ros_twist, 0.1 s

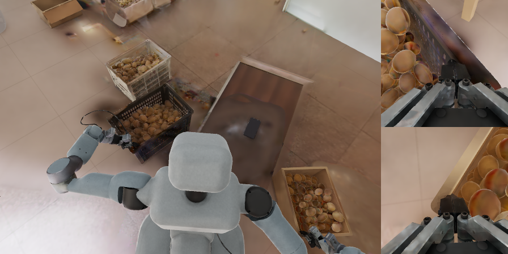R -37 -616 184, 40 34 -85, 66 -75 1, 0. L 388 373 269, 12 -73 -68, -98 -17 1, 0. Camera -171 17 1520, 50 2 -86, 7 -100 1

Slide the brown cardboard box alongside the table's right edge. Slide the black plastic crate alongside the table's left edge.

right_twist: {linear: {x: 0.002, y: 0.010, z: 0.000}, angular: {x: 0.04, y: -0.04, z: -0.04}}
right_gripper: {position: 0.000}
left_twist: {linear: {x: 0.000, y: 0.000, z: 0.000}, angular: {x: -0.03, y: 0.00, z: 0.02}}
left_gripper: {position: 0.000}
